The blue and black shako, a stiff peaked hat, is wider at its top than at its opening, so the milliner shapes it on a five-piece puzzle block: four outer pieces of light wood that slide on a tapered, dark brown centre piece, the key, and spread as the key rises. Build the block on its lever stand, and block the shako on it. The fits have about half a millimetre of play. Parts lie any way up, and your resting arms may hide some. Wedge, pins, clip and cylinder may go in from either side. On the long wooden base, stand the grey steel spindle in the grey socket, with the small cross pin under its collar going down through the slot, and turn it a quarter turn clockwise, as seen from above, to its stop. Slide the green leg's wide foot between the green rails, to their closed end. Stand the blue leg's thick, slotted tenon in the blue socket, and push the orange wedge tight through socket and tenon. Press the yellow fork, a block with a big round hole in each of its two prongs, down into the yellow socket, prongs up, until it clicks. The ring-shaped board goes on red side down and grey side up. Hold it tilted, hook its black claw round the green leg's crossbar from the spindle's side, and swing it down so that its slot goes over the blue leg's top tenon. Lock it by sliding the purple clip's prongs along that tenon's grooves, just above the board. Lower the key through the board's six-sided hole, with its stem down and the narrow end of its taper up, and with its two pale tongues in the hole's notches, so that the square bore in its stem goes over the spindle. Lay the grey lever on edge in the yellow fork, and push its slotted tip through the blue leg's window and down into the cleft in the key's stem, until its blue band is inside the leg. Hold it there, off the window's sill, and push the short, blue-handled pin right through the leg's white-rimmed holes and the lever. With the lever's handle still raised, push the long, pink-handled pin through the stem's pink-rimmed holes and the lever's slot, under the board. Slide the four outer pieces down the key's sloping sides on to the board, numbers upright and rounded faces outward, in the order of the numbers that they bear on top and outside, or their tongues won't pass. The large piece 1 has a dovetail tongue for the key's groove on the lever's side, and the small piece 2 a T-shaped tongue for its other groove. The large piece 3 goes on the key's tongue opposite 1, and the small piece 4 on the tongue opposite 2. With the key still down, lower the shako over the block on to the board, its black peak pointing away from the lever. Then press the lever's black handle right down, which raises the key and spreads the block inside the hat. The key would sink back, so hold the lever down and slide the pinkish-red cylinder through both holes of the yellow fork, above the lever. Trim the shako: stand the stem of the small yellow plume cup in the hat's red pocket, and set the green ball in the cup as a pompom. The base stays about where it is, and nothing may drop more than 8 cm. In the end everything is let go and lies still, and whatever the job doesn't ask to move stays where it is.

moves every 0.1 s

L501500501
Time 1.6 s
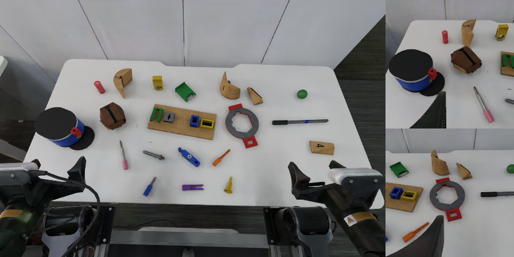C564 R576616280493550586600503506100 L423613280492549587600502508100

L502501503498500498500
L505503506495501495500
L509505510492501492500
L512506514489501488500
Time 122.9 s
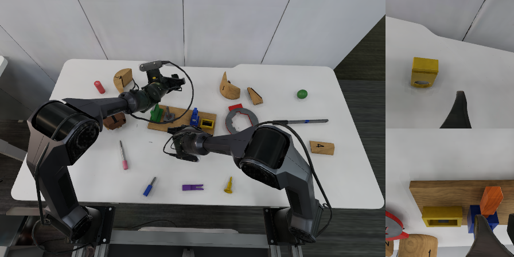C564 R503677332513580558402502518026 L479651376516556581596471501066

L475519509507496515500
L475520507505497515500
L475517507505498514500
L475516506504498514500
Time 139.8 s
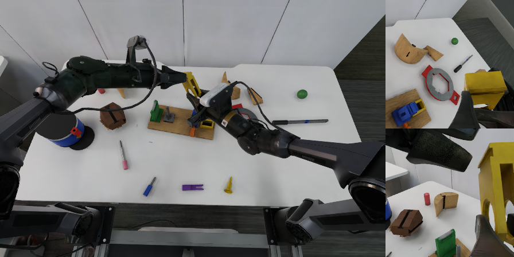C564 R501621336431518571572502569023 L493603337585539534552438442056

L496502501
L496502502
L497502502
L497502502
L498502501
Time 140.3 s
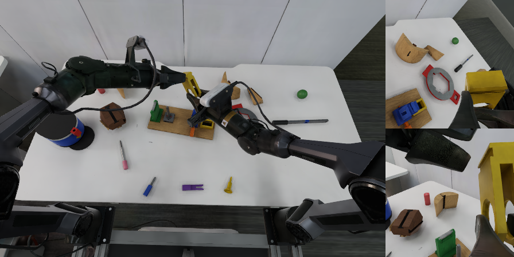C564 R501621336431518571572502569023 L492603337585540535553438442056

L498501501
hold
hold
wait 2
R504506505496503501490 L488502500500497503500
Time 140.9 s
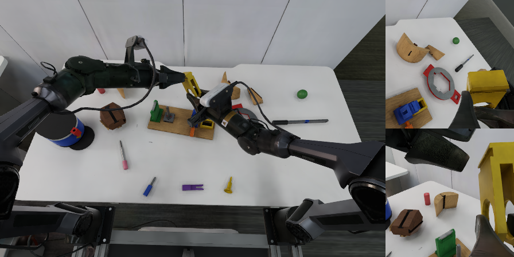C564 R501621336431518571572503569023 L491603337585540535553438443056

R509512510492506501490 L476504500499495506500
R513517514488508502490 L464505499498492509500
R515520516486509503490 L458505498498490510500
R512517514488508503490 L464505497498492509500
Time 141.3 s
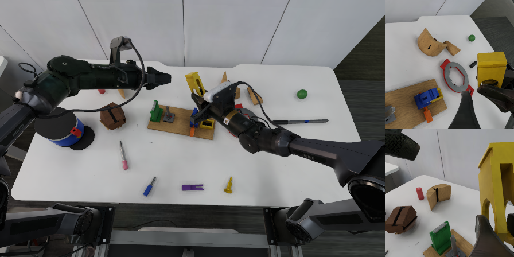C564 R505625339437525573577512562023 L480604337577548541563442449056

R513518515486509504490 L466505496499492508500
R515520517483511505490 L467505496499492508500
R518523517481513507490 L471504496499493507500
R519525516480514507490 L477504497499494506500
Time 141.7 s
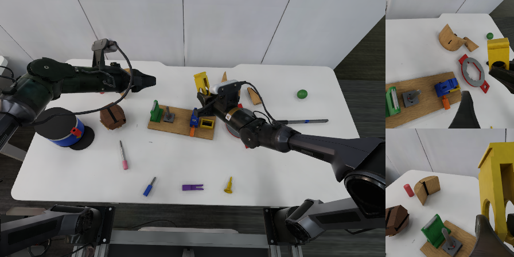C564 R511631343445536575583526549023 L470606336569555547572447455056

R519525514480514508490 L487503498499496504500
R519524512480514508490 L495501499
R518523510480514508490 L498500500
R518522509481514508490
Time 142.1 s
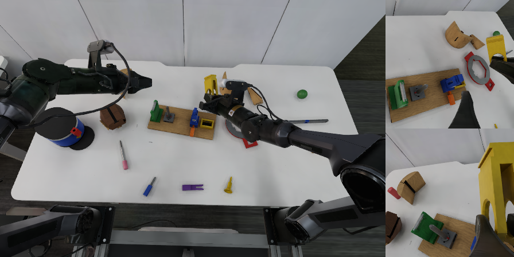C564 R517638346453548574587542527023 L468607335567558547574449457056

R517522507481514508490
R517522506481514508490
R516521504481513509490
R515521502481513509490
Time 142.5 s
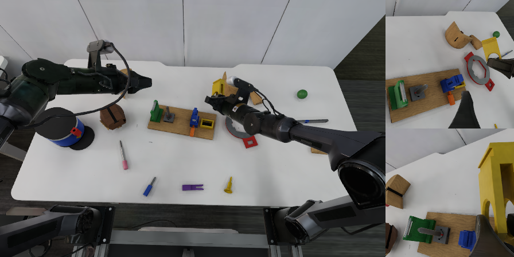C564 R523644347460559570585553503023 L468606335567557547574449457056

R514521500481513510490
R512520499481513509490
R511519498480513510490
R509518497480512510490
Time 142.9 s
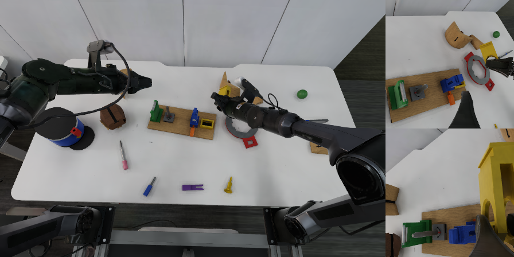C564 R527650346463569562577560479023 L468606335567557547574449457056

R507517495480512511490
R506517494481512511490
R503515493481512512490
R502514493481511512490
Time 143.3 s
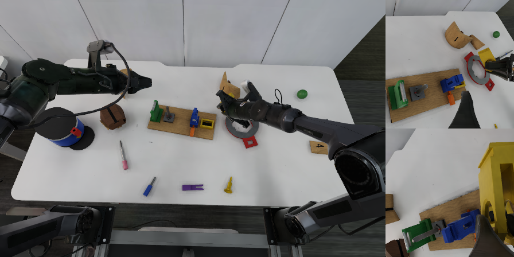C564 R529654344462577552565562456023 L468606335567557547574449457056

R499512493481510513490
R498511492481510513490
R495509492481510514490
R493508492480510514490
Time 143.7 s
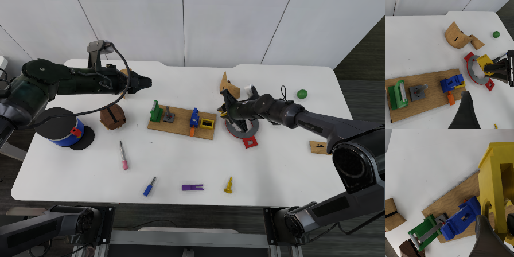C564 R529656341456580541549559436023 L468606335567557547574449457056

R492506493481509515490
R490505493481508516490
R489503494482508517490
R487502495482508517490
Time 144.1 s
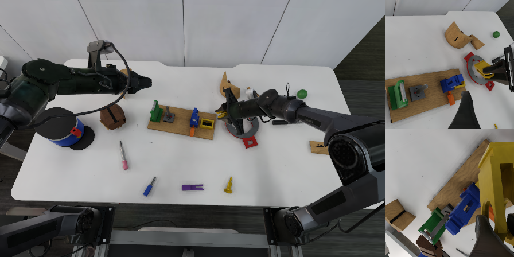C564 R527657339447579531532552421023 L468606335567557547574449457056

R486501497482508518490
R485500498482508518490
R485499500482508519490
R485498501483508519490
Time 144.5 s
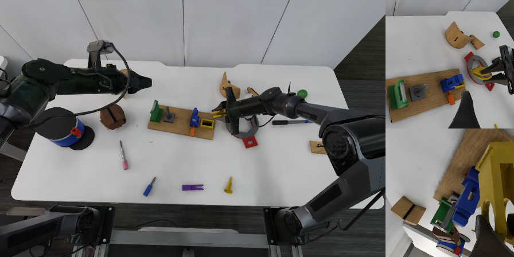C564 R523657339436573523514541410023 L468606335567557547574449457056

R485499503483508519490
R486499505483508518490
R486501506482508518490
R487503507482508518490
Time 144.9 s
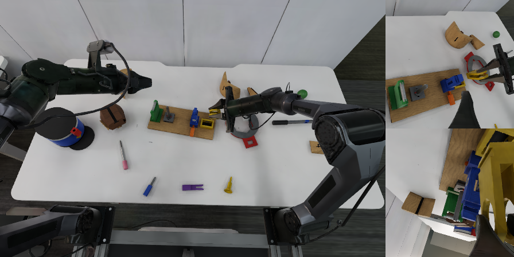C564 R519657341425564518498526403023 L468606335567557547574449457056

R488506507482508517490
R490507507483508515490
R493505505488505511490
R494505503491504508490
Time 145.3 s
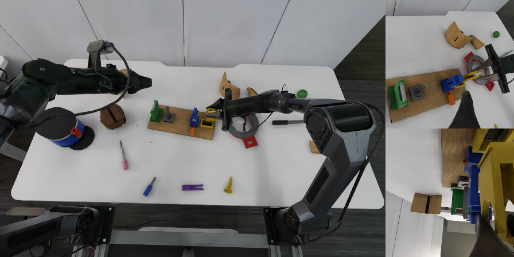C564 R517660343419557516487510401023 L468606335567557547574449457056

R495505502492503507490
R495507502492503507490
R496505502494502506490
R496505502495501505490
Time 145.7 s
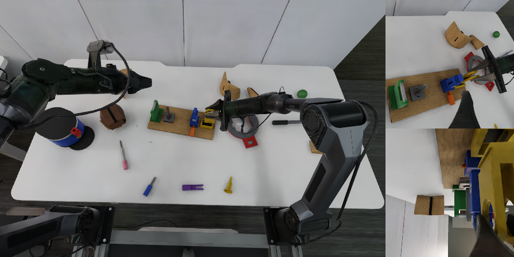C564 R516662344418554516483503401023 L468606335567557547574449457056

R496505502495501505490
R496504501496501504490
R497502500497500503490
R497500499498500503490
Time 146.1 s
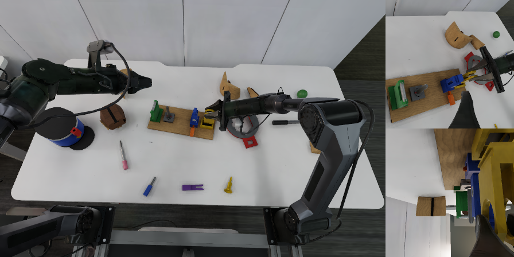C564 R516663345417554516482501402023 L468606335567557547574449457056

R498500499498500503490
R498500499498499503490
R498500498498499503490
R498500499
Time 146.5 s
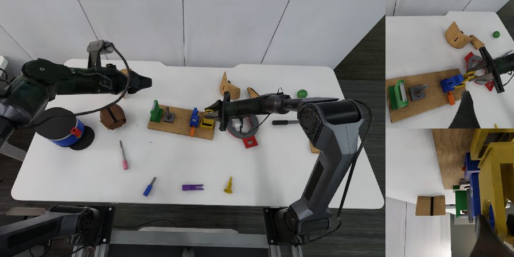C564 R516664345416552515482499402023 L468606335567557547574449457056

hold
hold
hold
hold
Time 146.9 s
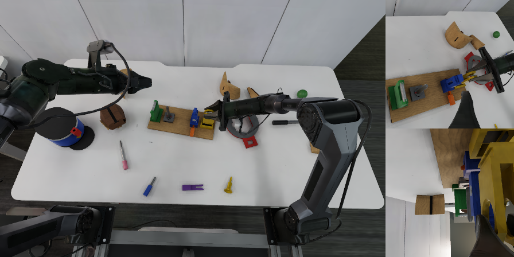C564 R515663345416552515482499402023 L468606335567557547574449457056

hold
R499501499
R499503499
R498504499
R498505498
R498504498
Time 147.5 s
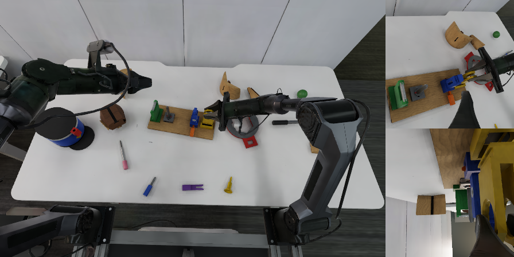C564 R515664345415551515481498402023 L468606335567557547574449457056

R498504498
R499504498
R499503498
R499503498
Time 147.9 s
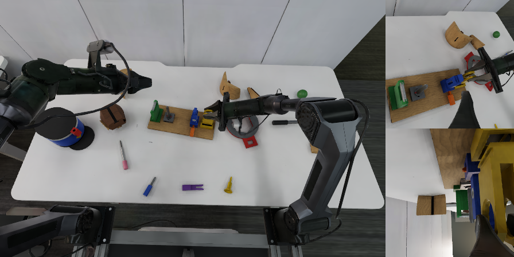C564 R515665345415551515481498402023 L468606335567557547574449457056

R499502498
R499502498
R499502498
R499502498
R499502498
R500502498
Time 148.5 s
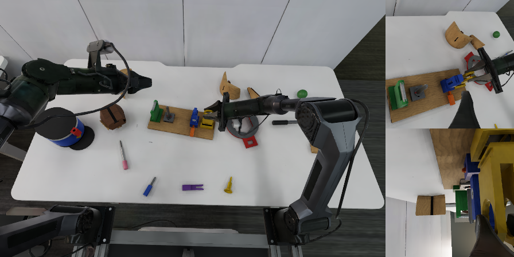C564 R515665345415551515482499402023 L468606335567557547574449457056

R500501498
hold
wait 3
R500500501500499501490
hold
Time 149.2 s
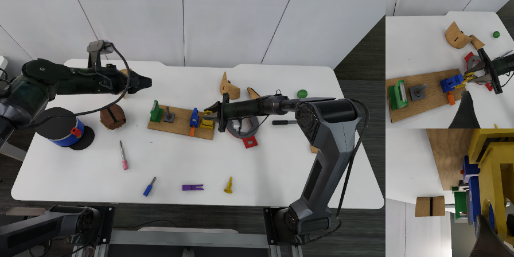C564 R515665344416552515482498402023 L468606335567557547574449457056

hold
R500501501
R500501501
R501503502
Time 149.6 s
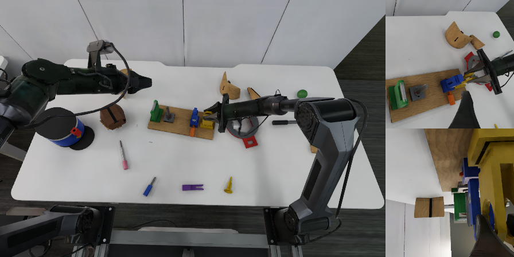C564 R515666344416552514482498402023 L468606335567557547574449457056

R501503502
R501503502
R501503502
R502504502
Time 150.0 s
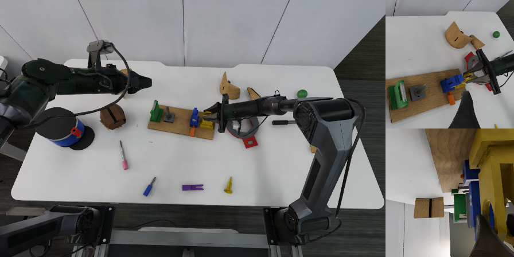C564 R515667344415551514483499402023 L468606335567557547574449457056

R501503501
R501502501
R501502501
R501502501
R501502501
R501502501
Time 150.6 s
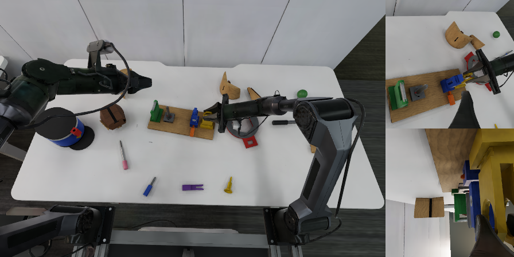C564 R515667344415551514483498402023 L468606335567557547574449457056

R501502501
R501502501
hold
hold
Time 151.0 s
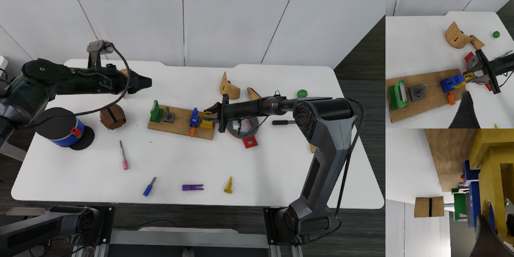C564 R515667344415550514483498402023 L468606335567557547574449457056

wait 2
R501504500
R501507500
R500507500
R501509500
R501511500
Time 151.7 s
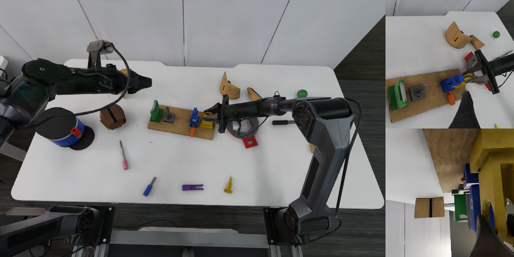C564 R515668345414550514483497402023 L468606335567557547574449457056

R501510500
R500511500
R500511500
R500510500
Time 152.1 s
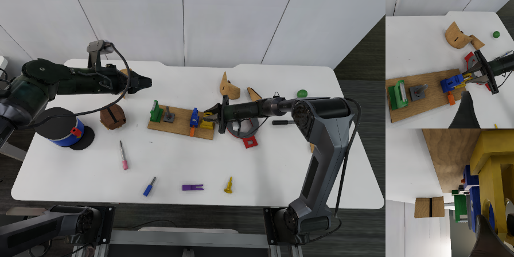C564 R515669345414549514483497402023 L468606335567557547574449457056

R500509500
R500508500
R500508500
R500508500
R500508500
R500508500
R500508500
R500508500
R500508500
R500508500
R500508500
R500508500
R500508500
R500503500502500498490
R500498499503500498490
R499497499503500498490
R499496498
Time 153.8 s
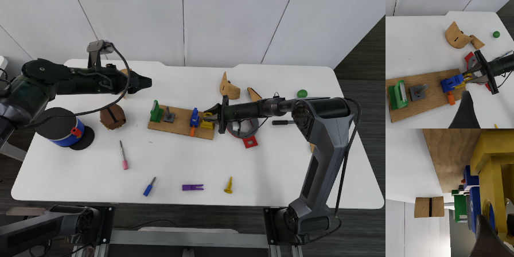C564 R515669344414549514483498402023 L468606335567557547574449457056

R499496499
R499497499
R499497499
R499497500
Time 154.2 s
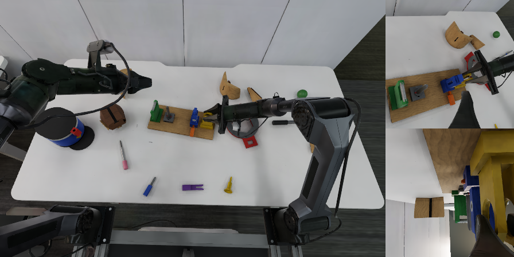C564 R515669344414549514483498402023 L468606335567557547574449457056

R499498500
R499500500
R500501500
R500501501
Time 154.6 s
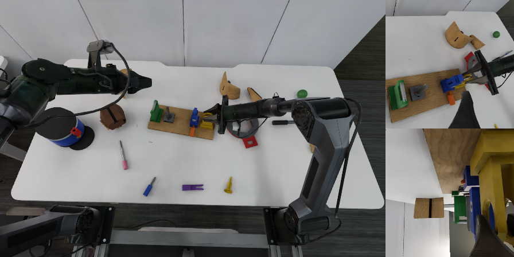C564 R515669344415550515483500401023 L468606335567557547574449457056

R501502501
R501503501
R501504501
R501505501
R501507501
R501508502
R501508502
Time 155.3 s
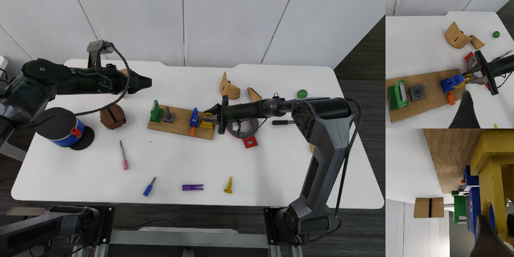C564 R515669344414550515483500401023 L468606335567557547574449457056

R501508502
R501508502
R501508502
R501508502
R501508502
R501508502
R501508502
R501508502
R501507502
R501508502
R501508502
R501508502
R501508501
R501508502
R501508502 L502505503497497499500
R501508502 L504510505494494498500
R501508502 L506517508491488497500
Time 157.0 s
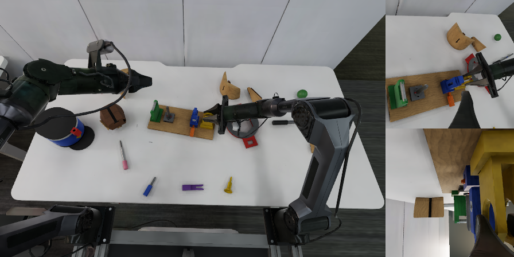C564 R515669344414550515483500401023 L468606336566557549575447460056

R501508502 L508524509489484496500
R501508502 L509527510488481495500
R501508502 L509527510489479495500
R501508502 L509525509490479494500
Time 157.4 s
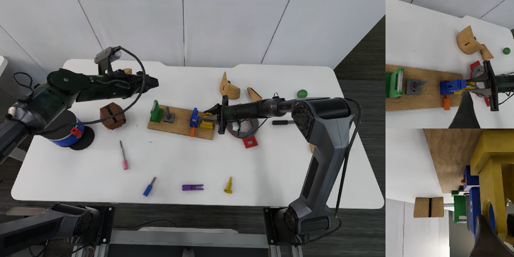C564 R515669344414549515483500401023 L471614338558560555578439485056

R501508502 L509523509491478493500
R501508502 L510522508492478491500
R501508502 L510522507493478490500
R501508502 L512522506494479489500
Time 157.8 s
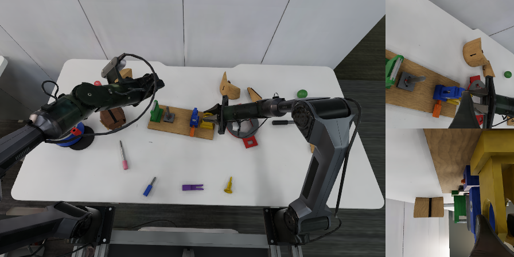C564 R515669344414549515483500401023 L474620340549559564572431509056

R501508502 L513522506495480489500
R501508501 L515522505496481488500
R501508502 L516522504496481486500
R501508502 L518526502495482485500
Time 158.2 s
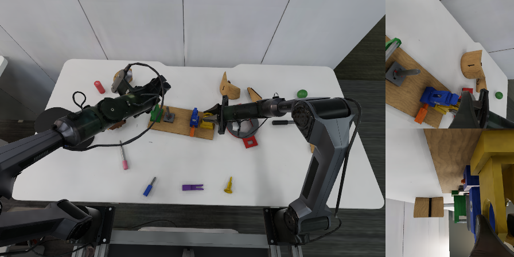C564 R515669344414549515483500401023 L479626341542556571557423527056

R501507502 L519529501494482484500
R501508502 L521535499493484483500
R501508502 L523538498494485484500
R501507502 L517529498495490489500
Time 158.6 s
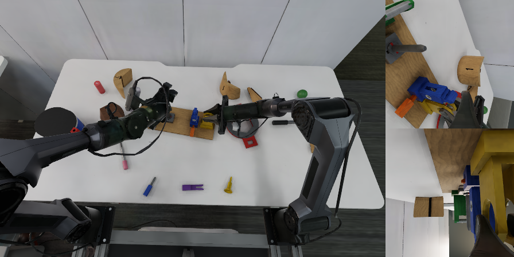C564 R515669344414549515483500401023 L485637341539555574535417543056

R501507501 L516530497495492491500
R501507502 L516534496494492491500
R501507502 L516535495494492491500
R501507502 L516536492494493491500
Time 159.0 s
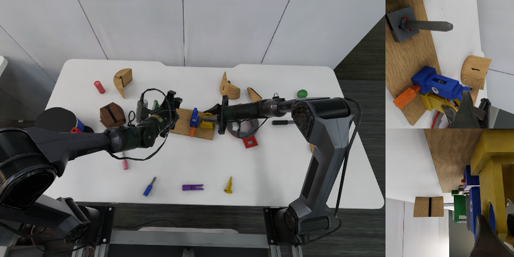C564 R515669344414549515483500401023 L490647340537556574520417552056

R501507502 L514533492495494492500
R501507502 L513529492496495493500
R501507502 L510523493497496495500
R501507501 L508519494498498496500
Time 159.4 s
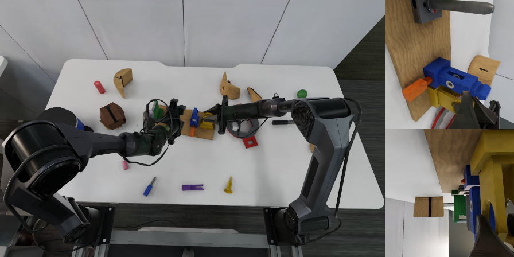C564 R515669344414549515483500401023 L493655338536556574510418557056

R501507502 L507516494498498497500
R501507502 L506515494498499497500
R501507501 L506514494
R501507502 L505513494499500498500
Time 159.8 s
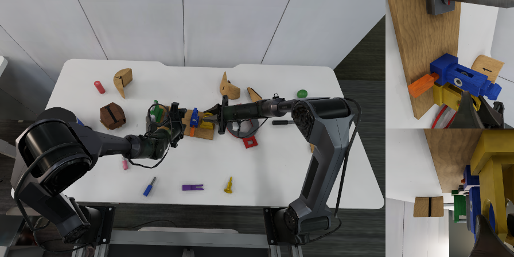C564 R515669344414549515483500401023 L495658336537556574504419559056

R501507502 L505512495
R501507501 L506510494499500498500
R501507502 L507509493500499497500
R501507502 L506507494
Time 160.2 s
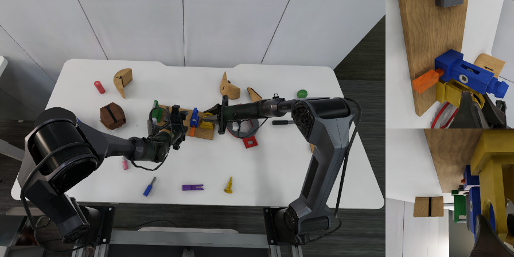C564 R515669344414549515483500401023 L496660335538555574501420559056

R501507502 L504506496
R501507501 L501505497
R501507501 L500505498
R501507502 L500505498
R501507502 L500506498
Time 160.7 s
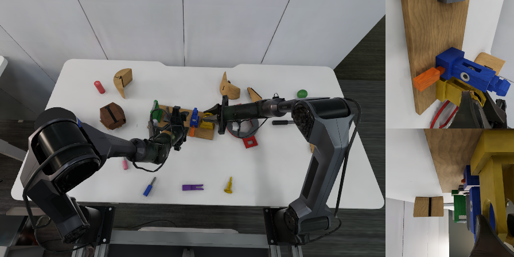C564 R515669344414549515483500401023 L497660335538555575500419559056

R501507502 L501505498
R501507501 L501503498
R501507501
R501507502
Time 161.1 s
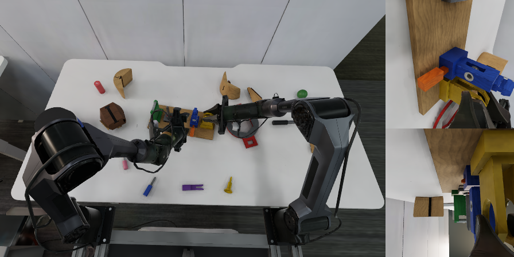C564 R515669344414549515483500401023 L497661334538555574501419559056

R501507502
R501507501
R501507501
R501507502
R501502501500500500490
R502496501500500501490
R502496501
R501496501
R500496500
R500497500
R500497500
R500497501
R500498501
R499499500
R499501500500501502490
R499502500
R499503500
R499504501499501501490
R499505501
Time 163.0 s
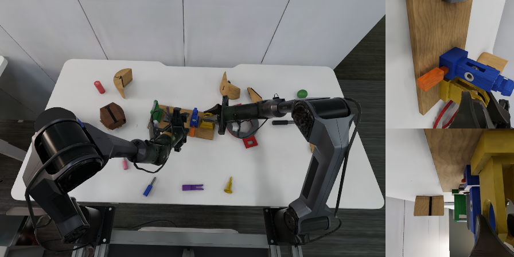C564 R515669344414548515483501401023 L497661334538555574501419559056

R499506500
R499507501
R499508500500499501490
R500507501
R500507501
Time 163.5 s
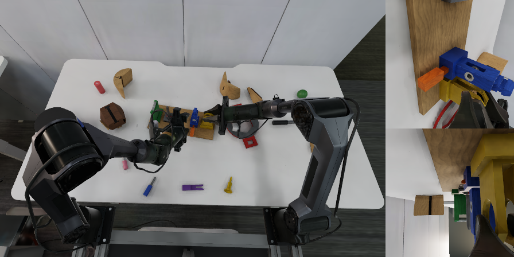C564 R515670344413547515483500401023 L497661334538555574501419559056

R499506501
R500505501
R500505501
R500505501
R499505501
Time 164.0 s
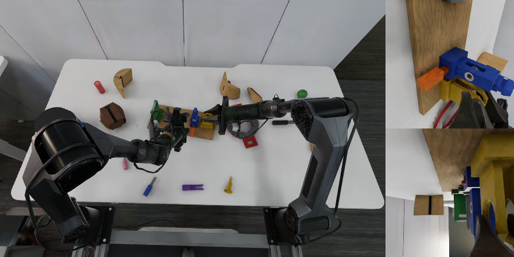C564 R515670344413547515483500401023 L497661334538555574501419559056

R500505501
R500505501
R500505501
R500505501
R500505501
R499505501
R499505501
R500505501
R500502501
R500499501
R500497500
R500496500
R500496500
R500496500
R500496500
R500496500
R500497500
R500497500
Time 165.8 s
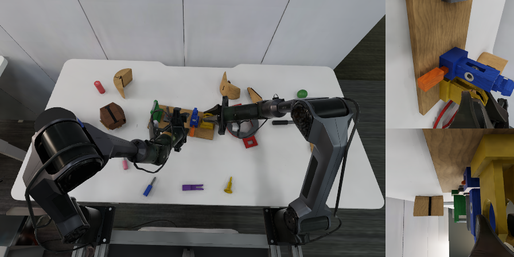C564 R515670344413548515483500401023 L497661334538555574501419559056

R500497500
R500497500
R500497500
R499497499
R499497499
R500497499
R500498499
R500498499
R500498499
R500499500
R499501500
R499501500500500501514
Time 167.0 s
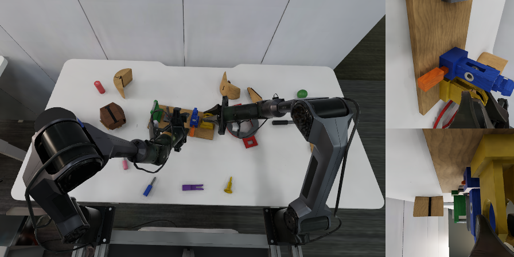C564 R515670344414548515483500401024 L497661334538555574501419559056

R500501500500500501513
R500501500500500501510
R500506500
R501508500
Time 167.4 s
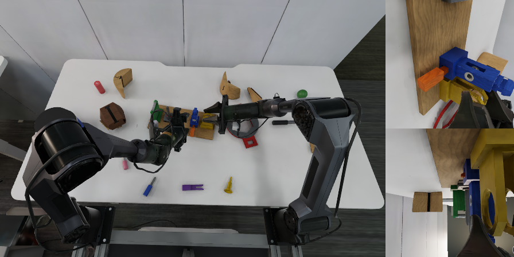C564 R515668344412546514484501401035 L497661334538555574501419559056

R501509500
R501509500
R501508500
R501507500
